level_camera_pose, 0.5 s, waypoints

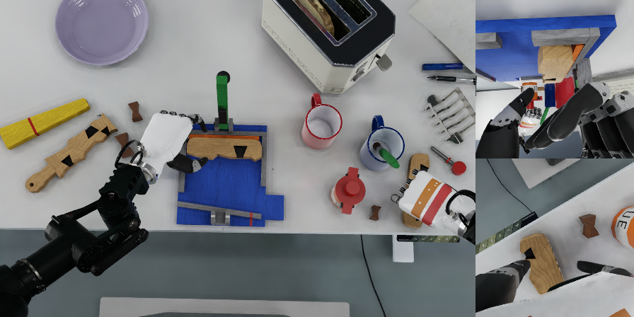R 332 1203 177, -13 99 -4, -86 -9 50, 49, tips -52 99 198, -57 165 213, -54 106 159, -75 108 152, -95 111 146. L -66 1197 302, 81 59 4, 0 -7 100, 49, tips 34 102 189, 37 182 197, 42 129 142, 58 138 132, 77 145 123. Camera 1260, 0 97 22, 100 0 0
R583801294487599496414491550049t500500500i500500500m500500500r500500500l500500500 L483799325581559504500493600049t500500500i500500500m500500500r500500500l500500500

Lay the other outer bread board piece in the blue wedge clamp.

R588803298491600496411494546054 L483799325581559504500493600056
